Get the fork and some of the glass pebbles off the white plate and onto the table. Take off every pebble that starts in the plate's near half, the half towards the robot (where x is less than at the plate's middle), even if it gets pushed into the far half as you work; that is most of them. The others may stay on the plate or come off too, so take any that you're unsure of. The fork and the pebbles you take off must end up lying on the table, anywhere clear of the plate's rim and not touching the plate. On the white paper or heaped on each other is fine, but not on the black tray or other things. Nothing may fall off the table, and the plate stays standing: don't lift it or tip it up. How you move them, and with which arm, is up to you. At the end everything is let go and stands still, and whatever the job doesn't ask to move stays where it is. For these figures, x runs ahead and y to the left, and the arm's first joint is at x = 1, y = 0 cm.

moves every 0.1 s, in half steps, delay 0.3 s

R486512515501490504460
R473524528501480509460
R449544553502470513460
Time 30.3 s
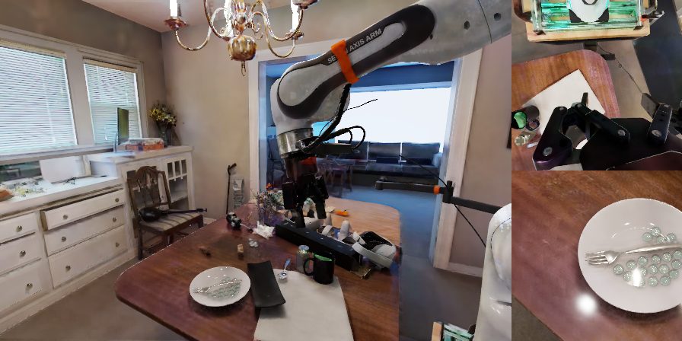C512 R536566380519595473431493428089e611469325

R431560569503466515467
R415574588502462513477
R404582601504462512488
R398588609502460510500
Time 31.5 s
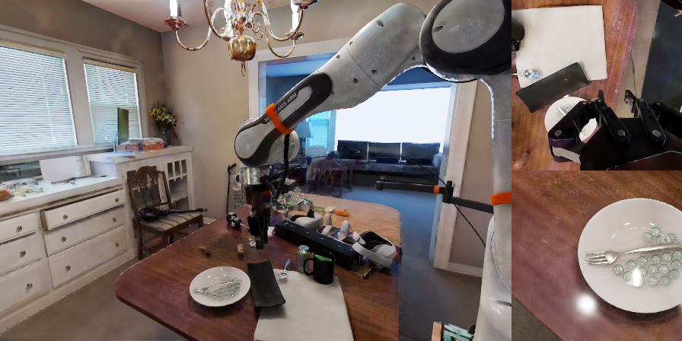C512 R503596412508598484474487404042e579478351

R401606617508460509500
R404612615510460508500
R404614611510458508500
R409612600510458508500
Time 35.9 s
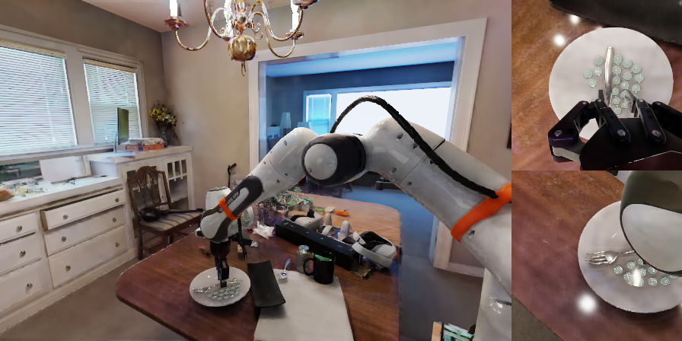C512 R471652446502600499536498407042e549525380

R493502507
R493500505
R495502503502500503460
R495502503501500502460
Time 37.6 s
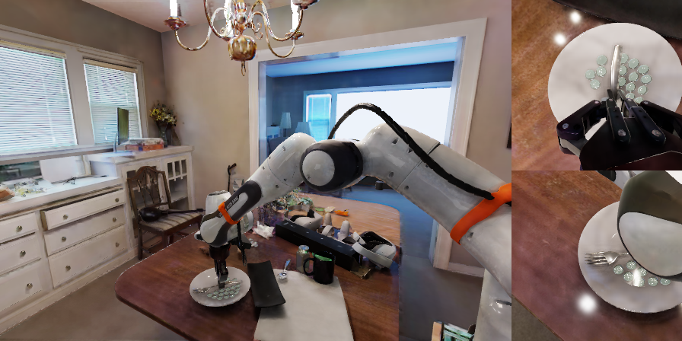C512 R470654447501600500536499407012e548528381

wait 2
R502482499500496500490
R502460499500492500490
R529440489500478500490
R557420480500464500490
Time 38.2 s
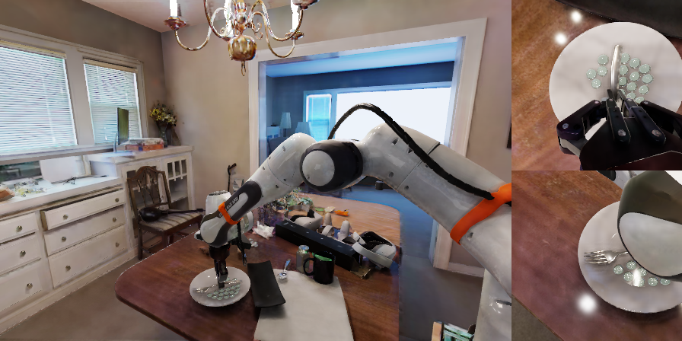C512 R470654447500600500536500407012e549527381

R605420461499456498490
R645426446498452497490
R672442432498450497490
R687452422498450497490
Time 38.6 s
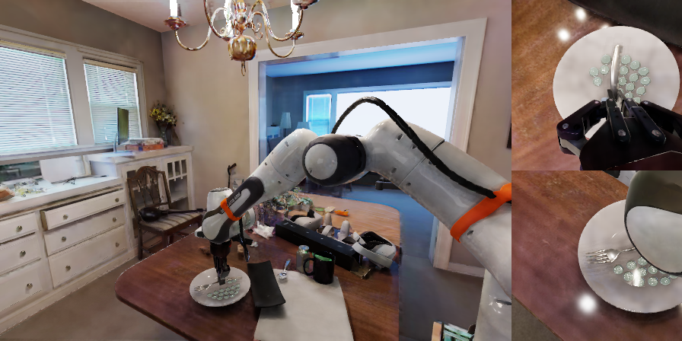C512 R473649448499600501549501413012e552521381

R690462417499450498490
R692466415501450497490
R689470418501450497490
R685472420501450497490
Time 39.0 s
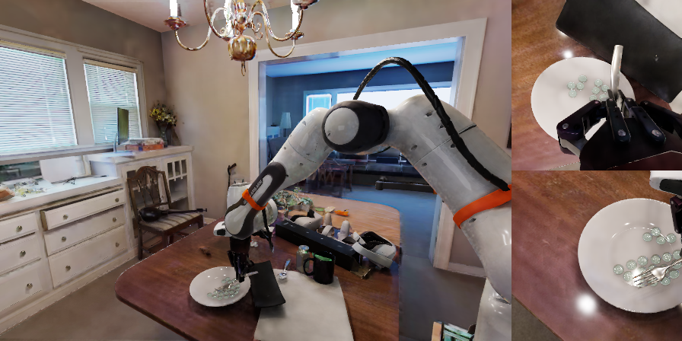C512 R494645441499600500570500428012e563506380

R682480422502450499490
R680488426502450499490
R660506435502450499490
R639524445502452499490
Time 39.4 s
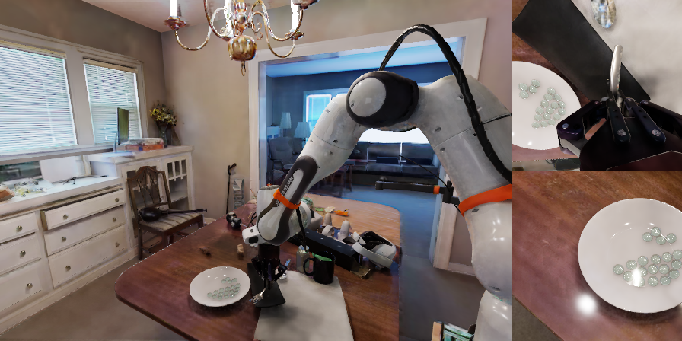C512 R519645432500600499586500449012e574495378

R591536463502454499490
R553544478502456499490
R525538495502470499490
R513534505502484499490
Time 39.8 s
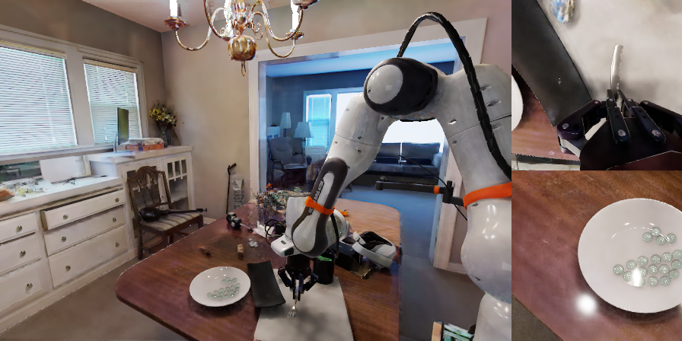C512 R539650423499600499596500473012e581491378

R512524511502494499490
R511516516
R509510520
R509508523
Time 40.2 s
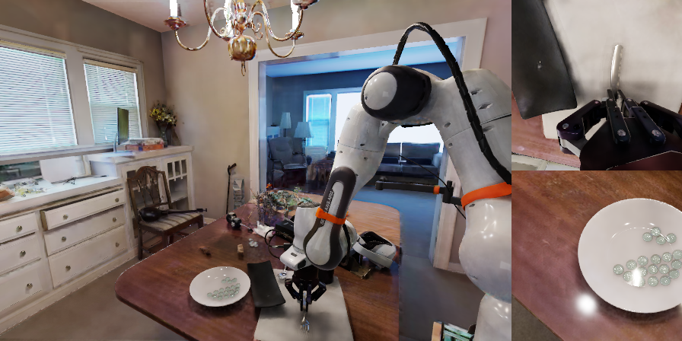C512 R541656420499600499599501486012e582493381

R509506523
R509506520
R509506520
R509506520
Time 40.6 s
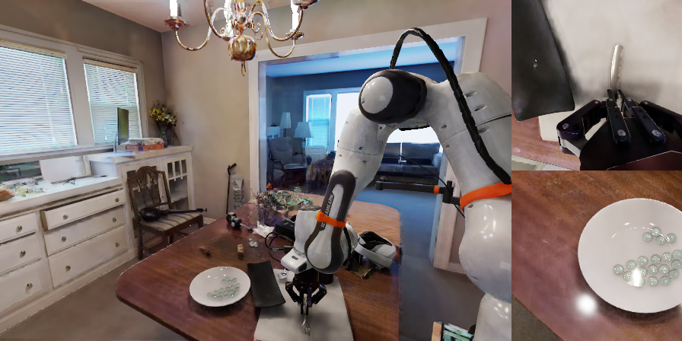C512 R541658420498600498599502486012e582495383

R510508518
R510510518
R510510518
R511510516
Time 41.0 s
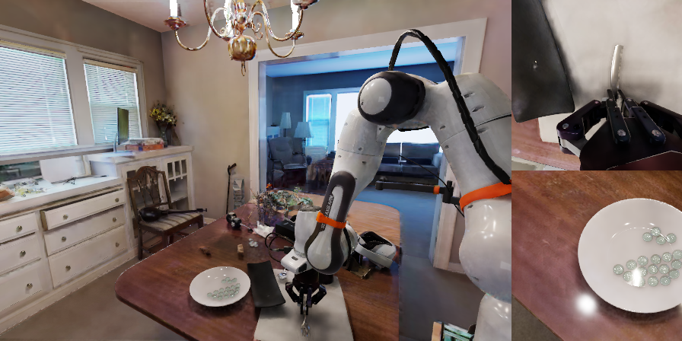C512 R541658420498600499599502487012e581495383

R511510516
R511508516
R511508516501502494490
R511508516501502494490
R511508516501502494490
R511508516501502494490
R511508516501502494490
R512508514
R511508509
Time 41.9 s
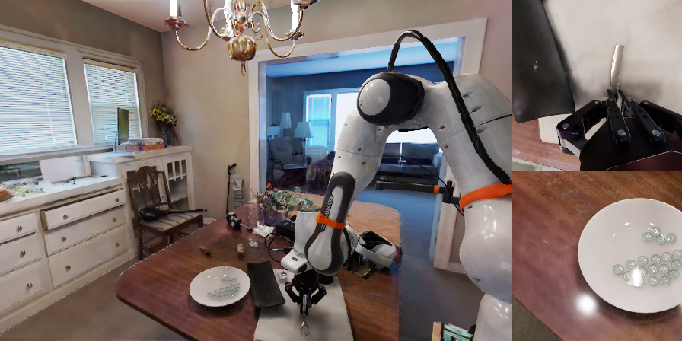C512 R541658421498600499599502487012e581495383

R510506508
R510506508
R510504508499502496514
R510502508499502496514
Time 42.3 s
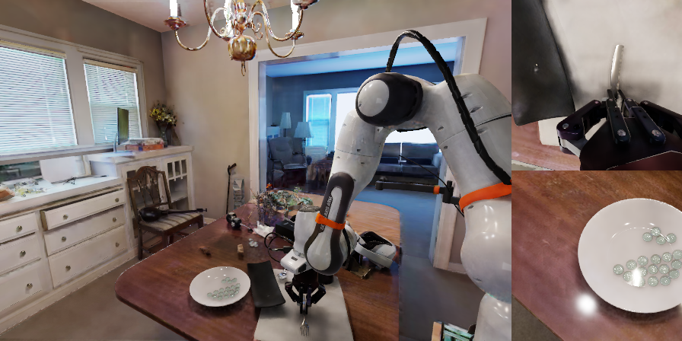C512 R541658422498600500599502487012e580496383

R510466508501508494514
R511432505500514493505
R471410528503532491500
R429394549506548488500
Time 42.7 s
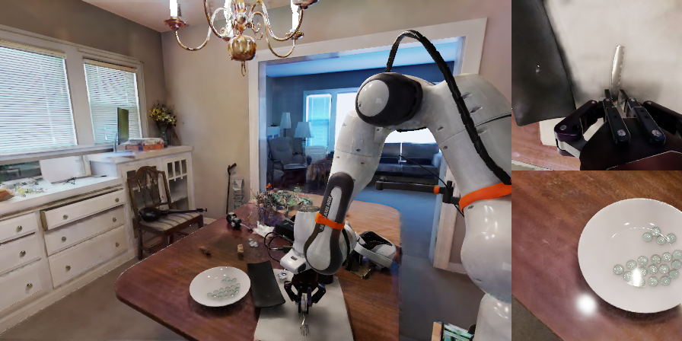C512 R541658422498600500599502487026e580495382

R387410566510558486500
R359434571510564486500
R350462575511566488500
R348486583511568488500
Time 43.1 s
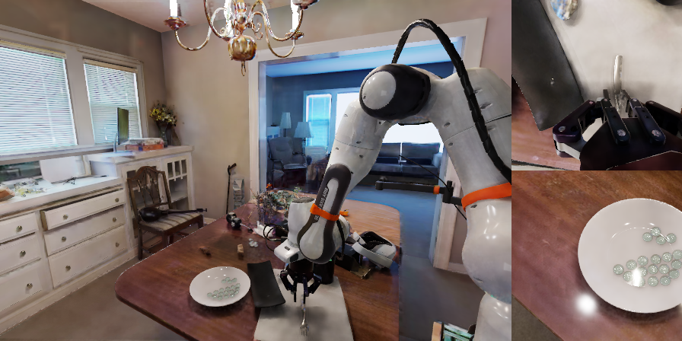C512 R534648429503600504596498471026e578493378

R351504591512568489500
R350516597513568491500
R347522599513568491500
R344524598514568493500
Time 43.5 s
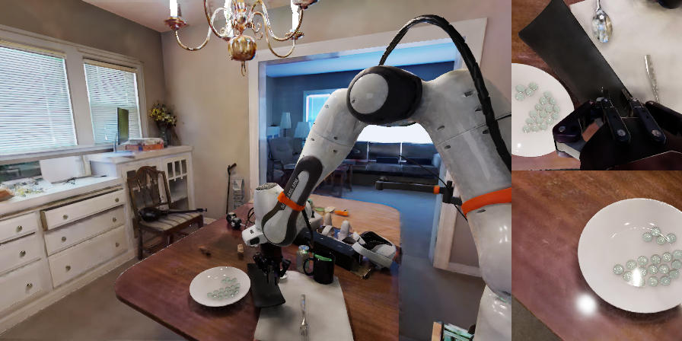C512 R512642440510599509583497444026e567498376

R366534583515568494500
R387546569517568496500
R428548543515556497500
R457544525510544498500
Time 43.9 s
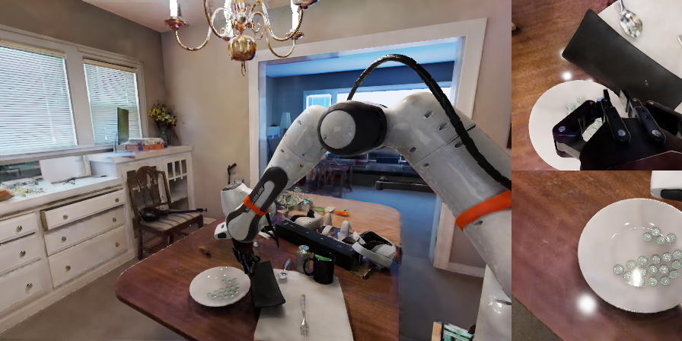C512 R491644453517597514562500421026e554513377

R477526513504530499500
R487508506500520500500
R492494503498514501500
R494486499496512501500
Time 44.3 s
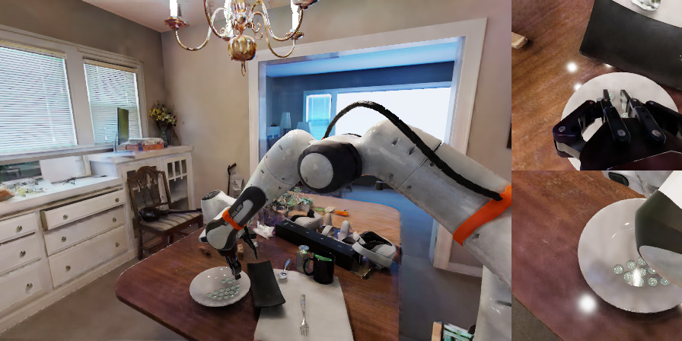C512 R483652458522596518544506410026e546527378

R497486495496510501500
R499488491496510501500
R499492491496510501500
R500492490496508501500
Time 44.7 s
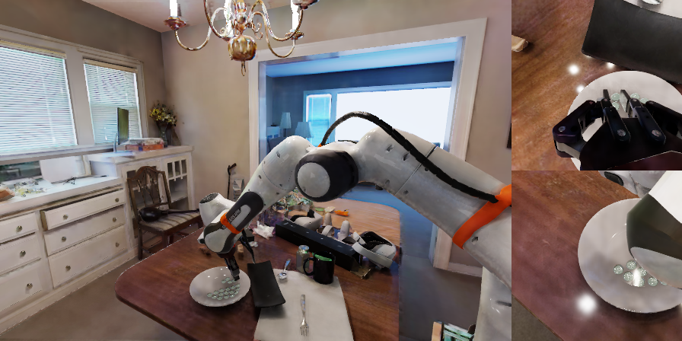C512 R482652459523596518542507410026e545530378

R500492490496508501500
R500492490496508501500
R500492490496508501500
R500492490496508501500
R500492490496508501500
R499490491496508501500
R498490494497506499500
R499492496
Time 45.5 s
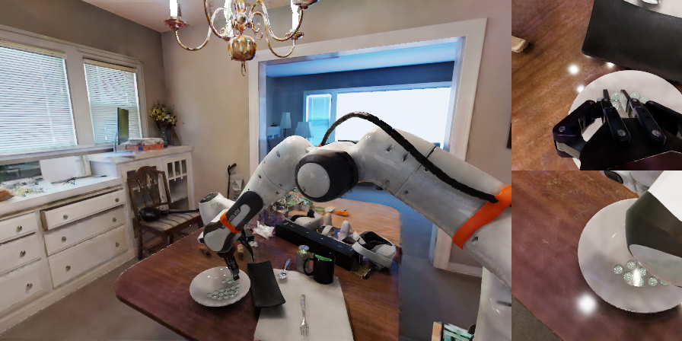C512 R482653459523596517541507409026e545530378

R501494497
R501496497
hold
hold
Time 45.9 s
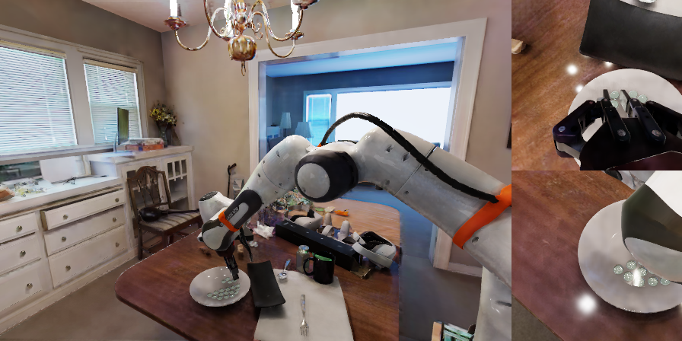C512 R482652458523596516539506408026e545530378

hold
hold
hold
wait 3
R502506499
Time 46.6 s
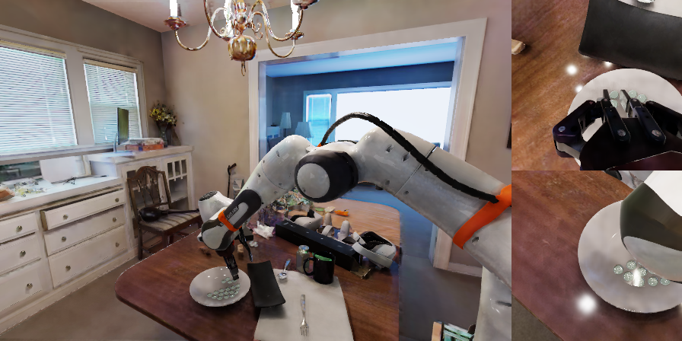C512 R482651458523596516538506408026e545530378

R503512498
R503514498501500502500
R503520498
R502522499
R502524499
R500522500
R498522501
R497520502
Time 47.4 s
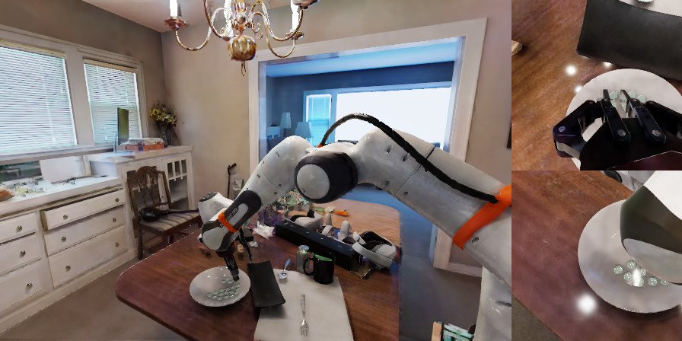C512 R483653458524596515538505407026e545531378

R497520502
R497520502
R495522503
R496524505
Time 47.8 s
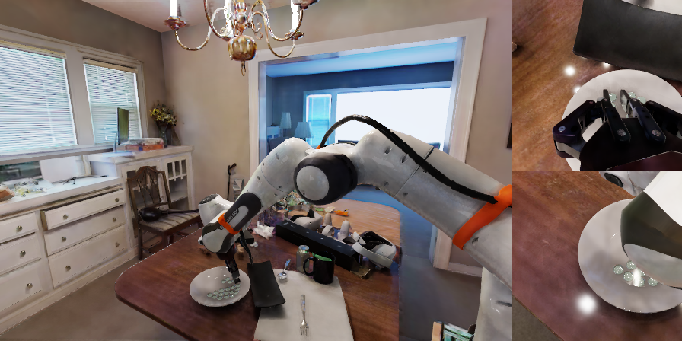C512 R483654457524596515537504407026e544531378

R496526505
R496530505
R496532505
R496534505
R500500500500500500500
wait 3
R500502500500500500475
R500502500500500500475
R500502500500500500478
R500502500500500500483
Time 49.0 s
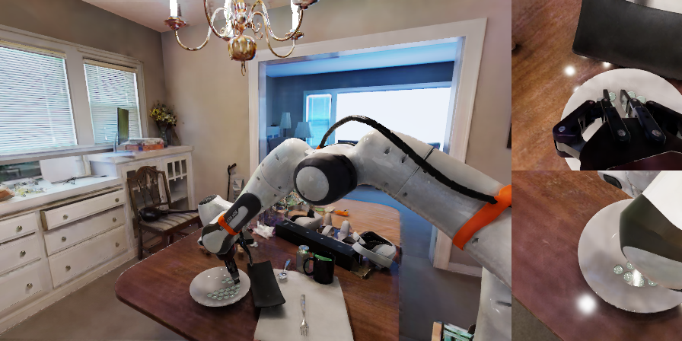C512 R483655457524596515537505407023e544532378

R499482498501506502483
R501462497501512504483
R504442461504532512490
R510428423505550518490
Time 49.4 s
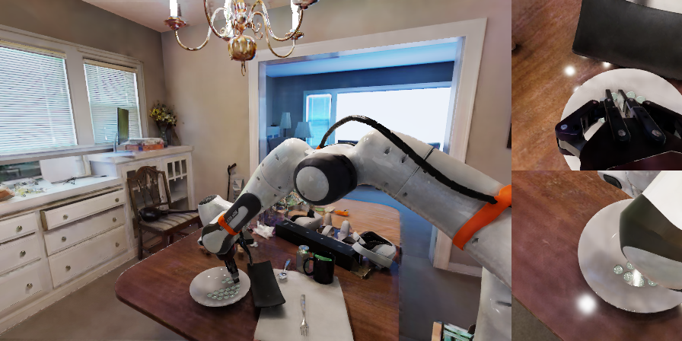C512 R483655457524596515537505407017e544531378

R519436380505564521490
R527448352504568524490
R535464337503570522490
R543476334502572523490
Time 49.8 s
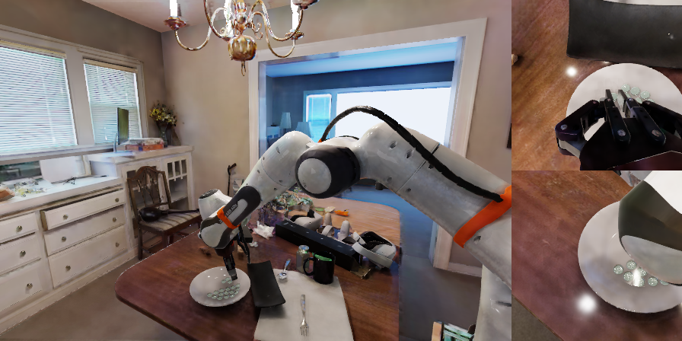C512 R481648451521597512516509402017e545524375

R546488334502572523490
R546496339502572523490
R542518361500574522490
R537538384499574520490
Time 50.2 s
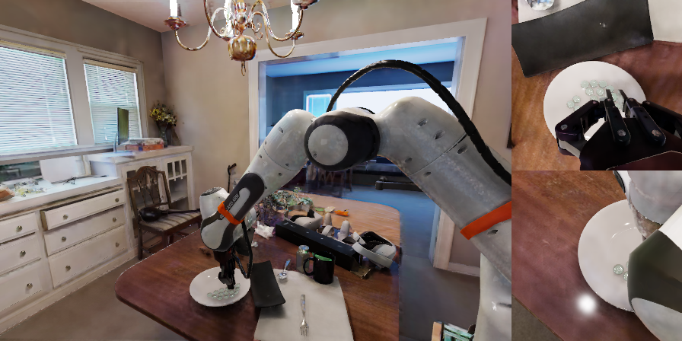C512 R482645430514599506478509403017e547510366

R530550428499572520490
R523556462498572518490
R515546487499550516490
R508538497500528510490
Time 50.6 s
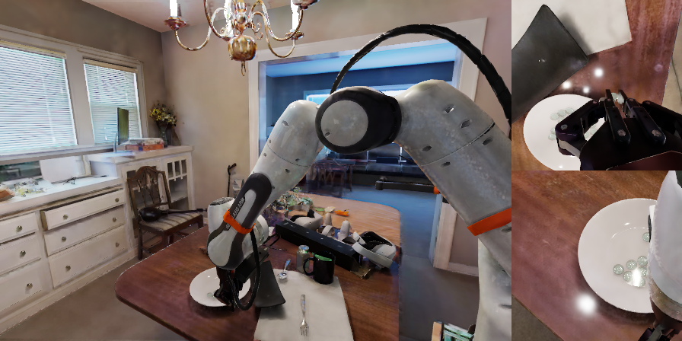C512 R486651411506600501442505419017e547504360

R502526499500512507490
R496518498502504506490
R492514496502500506490
R492512496502500506490
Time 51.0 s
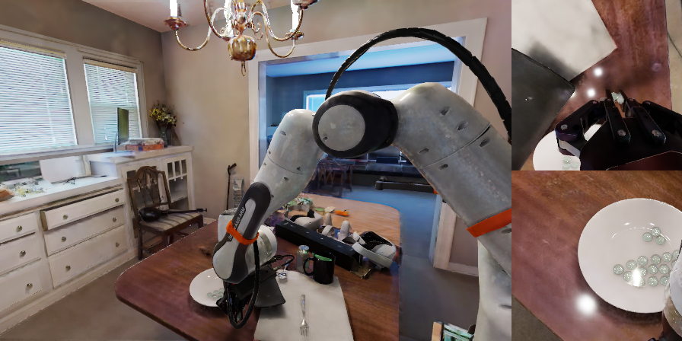C512 R488657410503600500426502433017e546505360

R492514496
R492514496
R492512496
R491510497
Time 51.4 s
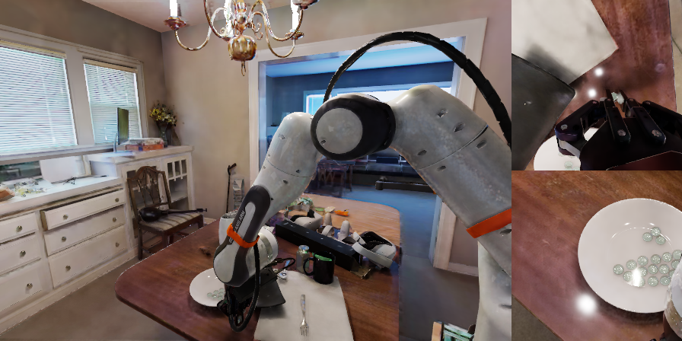C512 R489658410503600500425502433017e546506361

R492510496
R492510496
R492510496
R492510496
R492510496
R495510496
R499510496
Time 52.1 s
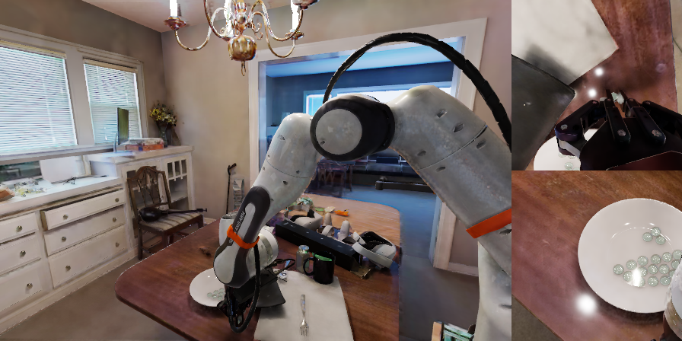C512 R488658410502600500425502433017e546506361

R504510495
R505510497
R505510497
R507510495
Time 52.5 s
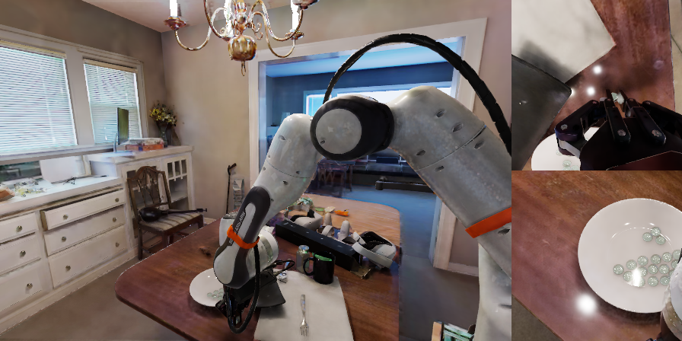C512 R487659410500600500425500434017e546507362

R507504495500498500514
R507498495500498500507
R507466495499498498507
R505434497
R497408531499498498518
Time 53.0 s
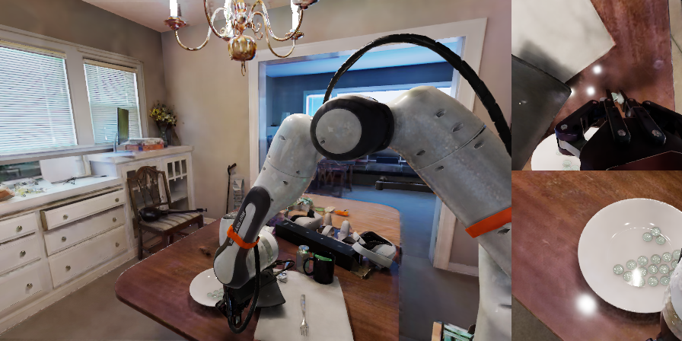C512 R487659410500600500425500434025e546506362

R495388559499498498518
R491404599498498497515
R487428628498496494505
R485460647498494494500
